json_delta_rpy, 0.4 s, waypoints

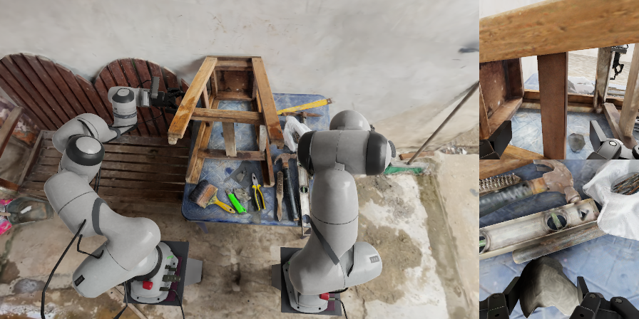R 466 -434 63, 12 45 -89, 96 -27 -1, 67. L 723 250 206, 9 -97 -21, -99 -11 12, 88. Camera -21 -47 1244, 40 3 -92, 5 -100 -1

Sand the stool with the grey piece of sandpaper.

{"right": {"position": {"x": 0.1, "y": -6.6, "z": -35.2}, "rotation": {"roll": -0.3, "pitch": -0.2, "yaw": 0.1}, "grip": 0.31}, "left": {"rotation": {"roll": -0.1, "pitch": 0.0, "yaw": 0.1}}}
